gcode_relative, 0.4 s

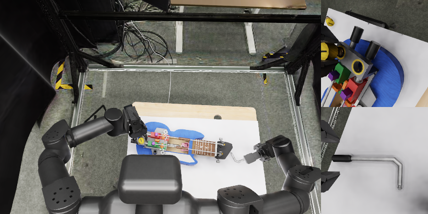R 290 -593 66, 6 -13 -99, 91 42 0, 54. L 323 73 165, -33 -15 -93, 41 -91 0, 30. Camera 59 -16 1364, 36 -1 -93, 3 -100 2

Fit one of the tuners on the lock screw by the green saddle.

T1 G91 G1 X0.0 Y0.0 Z0.0 A0.0 B0.0 C0.0 S54.5
T2 G91 G1 X0.2 Y-0.3 Z-4.6 A0.0 B0.0 C0.0 S0.0
